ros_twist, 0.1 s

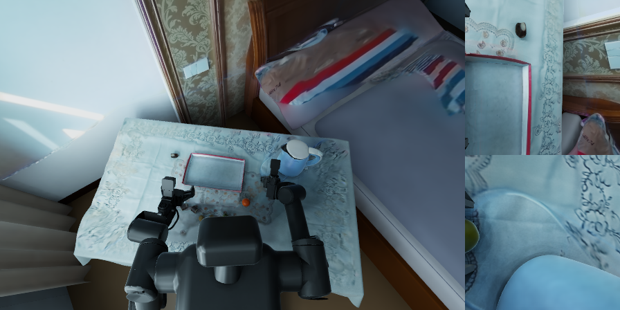R 432 -213 17, 50 -7 -87, -15 -99 0, 57. L 350 223 199, 78 -13 -62, -16 -99 1, 107. Camera 24 -17 1221, 42 0 -91, -1 -100 -1

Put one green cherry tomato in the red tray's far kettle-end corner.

right_twist: {linear: {x: 0.000, y: 0.000, z: 0.000}, angular: {x: 0.00, y: 0.00, z: 0.00}}
right_gripper: {position: 0.024}
left_twist: {linear: {x: 0.000, y: 0.000, z: 0.000}, angular: {x: 0.00, y: 0.00, z: 0.00}}
left_gripper: {position: 0.107}
